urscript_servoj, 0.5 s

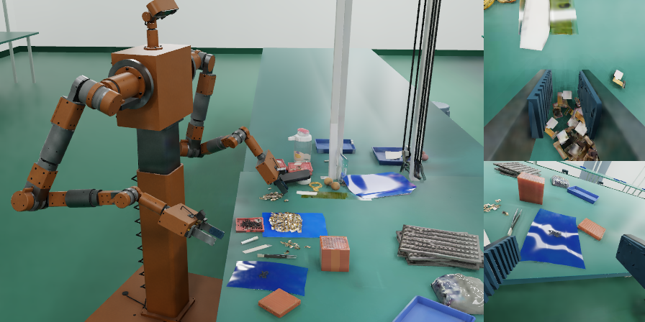R joints 69 -71 -85 -119 12 29 -9, 385 -379 116, 93 1 -36, 12 -95 28, 88. L joints -79 -99 130 -118 39 88 -39, 427 246 29, 57 11 -82, 20 -98 0, 22. Camera 943 -1679 875, -32 88 -34, 94 34 0
servoj([1.2085, -1.2333, -1.4812, -2.0781, 0.2157, 0.5142, -0.1594]) # right
rq_move(0) # right
servoj([-1.3870, -1.7324, 2.2749, -2.0629, 0.6778, 1.5424, -0.6852]) # left
rq_move(191) # left

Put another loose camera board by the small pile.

servoj([-1.3768, -1.7222, 2.2679, -2.0412, 0.6715, 1.5100, -0.6975]) # left
rq_move(189) # left
